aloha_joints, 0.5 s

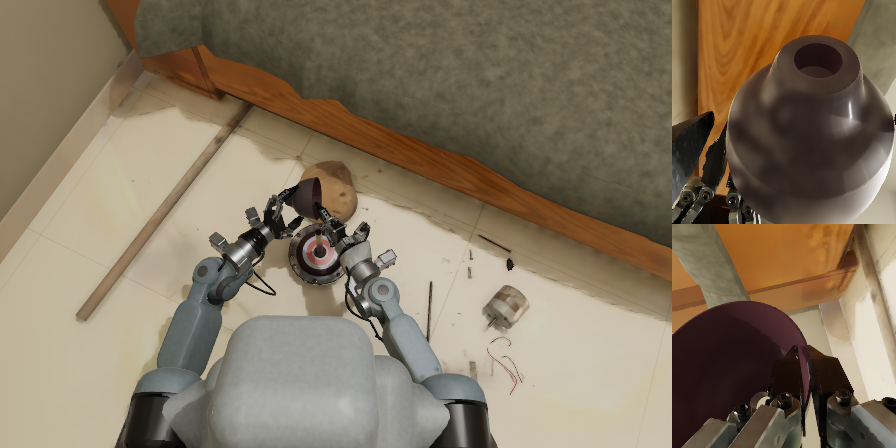R joints -72 74 4 100 107 -5 0, 499 17 314, 83 55 -11, -17 6 -98, 6. L joints 74 -69 -21 -107 -128 20 -19, 499 54 355, 74 -64 -18, 34 13 93, 101. Camera 33 -37 1484, 33 0 -94, 2 -100 0
[1.292, -1.196, -0.362, -1.875, -2.236, 0.352, -0.326, 1.00, -1.254, 1.292, 0.069, 1.742, 1.864, -0.095, 0.000, 0.06]

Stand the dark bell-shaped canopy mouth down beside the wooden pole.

[1.288, -1.190, -0.362, -1.873, -2.246, 0.356, -0.327, 0.64, -1.255, 1.291, 0.069, 1.742, 1.865, -0.092, 0.001, 0.00]
